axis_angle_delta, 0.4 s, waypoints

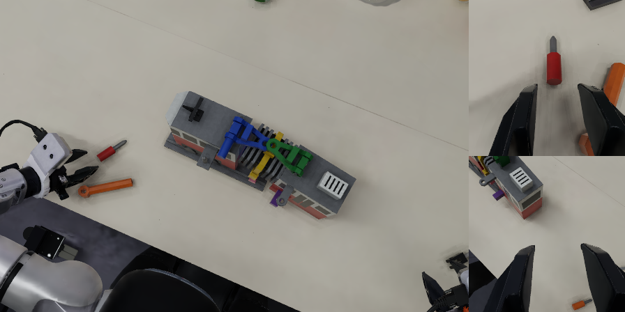R 230 -282 260, 53 49 -69, 68 -73 0, 37. L 202 293 37, 67 -41 -62, -47 -88 9, 33. Camera 105 -42 946, 23 10 -97, 40 -92 0

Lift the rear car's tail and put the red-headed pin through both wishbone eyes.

right position: 0.0 0.0 0.0; rotation: 0.43 -0.87 -0.23 0.1; gripper: 3.7
left position: 2.6 -1.2 -2.3; rotation: 0.86 -0.40 0.33 0.5; gripper: 3.4
